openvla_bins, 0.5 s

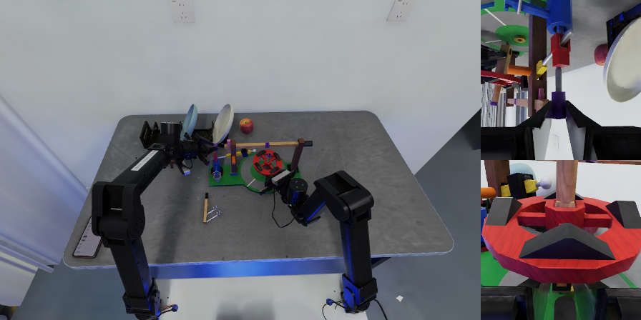R 105 40 956, -53 -59 61, 84 -46 28, 20. L -98 -50 881, 73 -8 68, -55 -66 52, 15. Camera 832, 1 -63 -78

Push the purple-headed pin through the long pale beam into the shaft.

128 117 139 128 128 128 0 128 128 128 128 129 128 0
